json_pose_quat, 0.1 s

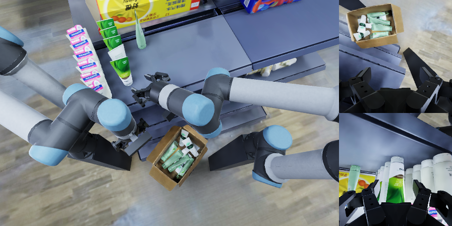R 139 102 430, 57 63 -53, -76 65 -3, 59. L -29 142 295, 1 1 -100, -68 74 0, 85. Camera -193 -1 1021, 35 0 -94, 0 -100 0
{"right": {"position": [0.139, 0.102, 0.430], "rotation": [0.448, -0.370, 0.792, 0.190], "gripper": 0.059}, "left": {"position": [-0.029, 0.142, 0.295], "rotation": [0.004, -0.364, 0.931, 0.003], "gripper": 0.085}}

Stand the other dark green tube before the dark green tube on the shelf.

{"right": {"position": [0.137, 0.100, 0.431], "rotation": [0.447, -0.370, 0.792, 0.190]}}
